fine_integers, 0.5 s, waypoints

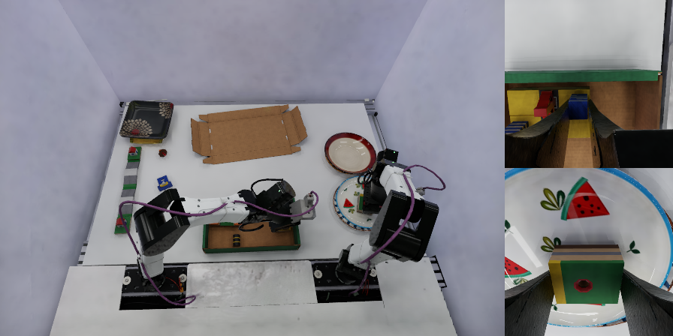R 227 -424 42, -4 -32 -95, -96 28 -6, 62. L 157 -129 52, 1 -67 -75, -100 -1 -1, 18. Camera -158 4 953, 51 -2 -86, -3 -100 1
22670,-42380,4189,17197,-23269,3481,6191,15654,-12869,5191,18036,-17990,6970,1795

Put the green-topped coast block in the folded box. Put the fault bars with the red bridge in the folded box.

22282,-38376,11168,21908,-19654,3433,2062,15681,-12839,6363,18091,-18048,6907,3295
